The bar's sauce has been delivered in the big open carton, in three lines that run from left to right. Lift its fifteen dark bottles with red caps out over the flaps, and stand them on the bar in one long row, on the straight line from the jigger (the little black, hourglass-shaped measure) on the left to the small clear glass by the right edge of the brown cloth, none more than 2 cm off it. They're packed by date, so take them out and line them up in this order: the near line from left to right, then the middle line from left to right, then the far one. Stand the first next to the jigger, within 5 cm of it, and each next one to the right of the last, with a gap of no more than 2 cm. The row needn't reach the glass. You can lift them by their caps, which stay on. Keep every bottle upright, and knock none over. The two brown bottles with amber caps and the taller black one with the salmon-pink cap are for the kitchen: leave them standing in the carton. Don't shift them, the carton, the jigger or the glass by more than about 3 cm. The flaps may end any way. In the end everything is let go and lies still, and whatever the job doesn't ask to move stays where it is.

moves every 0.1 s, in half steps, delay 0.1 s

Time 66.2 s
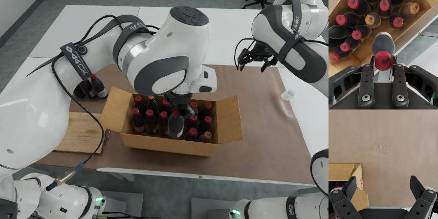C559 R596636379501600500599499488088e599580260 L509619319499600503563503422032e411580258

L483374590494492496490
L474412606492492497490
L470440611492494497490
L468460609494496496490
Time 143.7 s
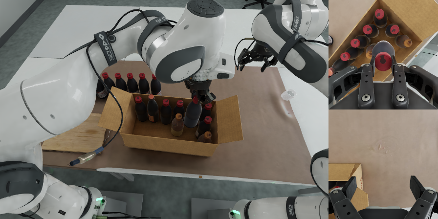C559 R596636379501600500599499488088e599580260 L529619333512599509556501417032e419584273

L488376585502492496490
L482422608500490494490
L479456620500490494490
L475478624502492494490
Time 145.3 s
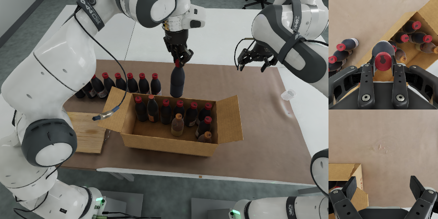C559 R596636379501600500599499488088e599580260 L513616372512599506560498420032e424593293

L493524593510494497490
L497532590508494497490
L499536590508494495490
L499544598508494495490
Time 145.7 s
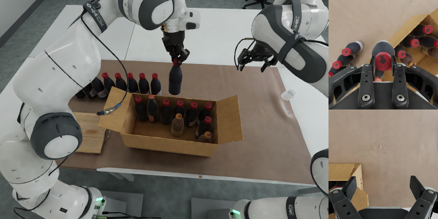C559 R596636379501600500599499488088e599580260 L512623381512599506560498420032e424595297

L498534586510494497490
L498542584510494497490
L502548582510494497490
L502556584510494497490
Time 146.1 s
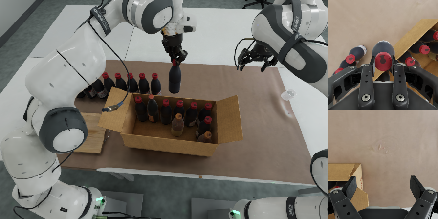C559 R596636379501600500599499488088e599580260 L512632390513599507561497421032e425598302

L499546570508494499490
L497556566508494499490
L497562562508494501490
L497572562510494501490
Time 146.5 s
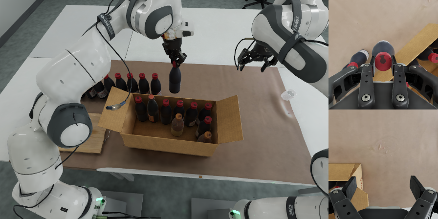C559 R596636379501600500599499488088e599580260 L513641397514599506562496422032e425601305

L494556555510496501490
L488562547510496501490
L481566542510496501490
L475572538510496501490
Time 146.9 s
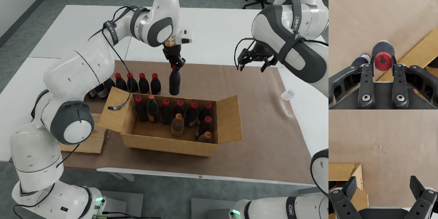C559 R596636379501600500599499488088e599580260 L513653401514599507562496422032e424602307

L476554532508496501490
L470544524508496501490
L469532518510496501490
L469524514510498501490
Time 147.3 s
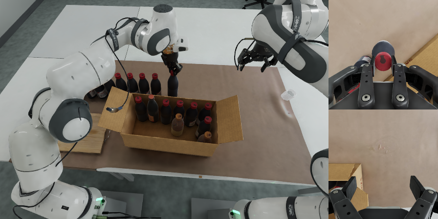C559 R596636379501600500599499488088e599580260 L510664404514599507563496422032e422602308

L469518510508498501490
L473512508508498501490
L477506510508498499490
L481502509508498499490
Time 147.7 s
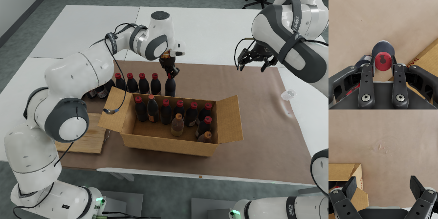C559 R596636379501600500599499488088e599580260 L507669404513599507563498422032e421601307

L483500509508498499490
L485500511508498497490
L485498511508498497490
L487498511506498498490
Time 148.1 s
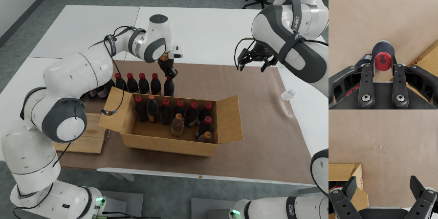C559 R596636379501600500599499488088e599580260 L505671404513599508563498422032e419600306

L489498509506498498490
L493496509
L493496509
L493496511
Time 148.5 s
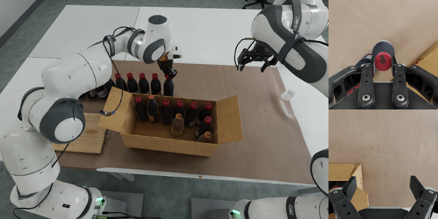C559 R596636379501600500599499488088e599580260 L505671404513599509563499422032e419599305

L493496511
L495496508
L496496504
hold
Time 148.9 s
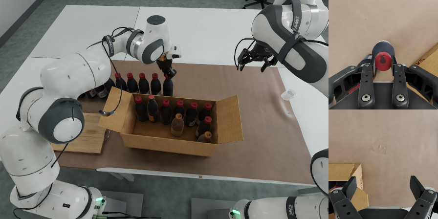C559 R596636379501600500599499488088e599580260 L504671405513599511564500423032e418599305

L502496500
L504496500
L504496500
L504496500
L504496500
L504496500
L502496500
hold
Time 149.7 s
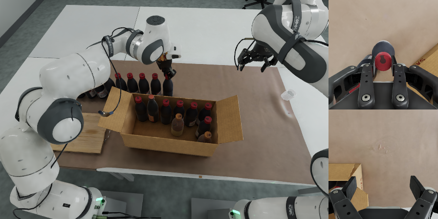C559 R596636379501600500599499488088e599580260 L504671405514598511563500423032e418598305

hold
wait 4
R485504487 L500500502500498500540
R472508474 L500500502500498500540
R450514454500496500500 L500492502500498500540
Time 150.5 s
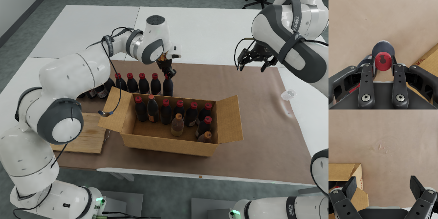C559 R595637378501600500599499489088e599580259 L504670405514598511563500423039e418598305

R435518437502494500500 L500486500498498500540
R433516433504494502500 L500488500498500502537
R430516427508486501500 L496478496496500502525
R430516425508480503500 L490466495494500502513
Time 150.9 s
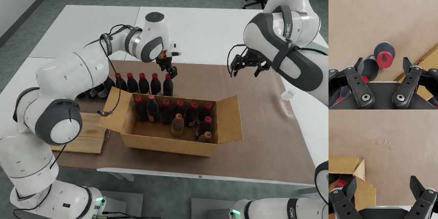C559 R586639371502600500600498494088e598579253 L504666405514598513564501423086e418597304

R434518427508476505500 L486460495
R439518430509472507500 L465456493494494502500
R443516436509470507500 L447456490492490503500
R445516440509468507500 L431458487490486503500
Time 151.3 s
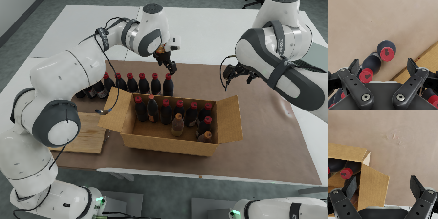C559 R577642362501600503600499507088e598578243 L500657405513598514565502424087e417595302

R458512455508476505500 L443474486490488501500
R461512459508476505500 L437482485490484503500
R459512459509474507500 L429492483490480503500
R452512453507472508500 L416494480488476505500
